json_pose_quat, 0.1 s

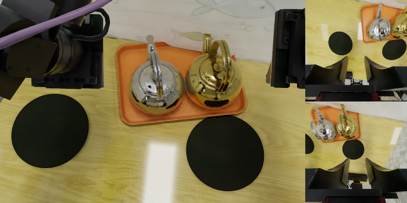R 332 -208 276, 48 9 -87, 10 -99 -4, 46. L 310 118 257, 49 5 -87, 7 -100 -1, 47. Camera 100 -23 699, 37 4 -93, 10 -100 0
{"right": {"position": [0.332, -0.208, 0.276], "rotation": [0.033, -0.967, -0.045, -0.250], "gripper": 0.046}, "left": {"position": [0.310, 0.118, 0.257], "rotation": [0.015, -0.966, -0.033, -0.256], "gripper": 0.047}}

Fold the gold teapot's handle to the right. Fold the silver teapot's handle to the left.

{"right": {"position": [0.347, -0.194, 0.263], "rotation": [0.028, -0.966, -0.046, -0.253]}, "left": {"position": [0.323, 0.089, 0.244], "rotation": [0.018, -0.960, -0.065, -0.273], "gripper": 0.046}}
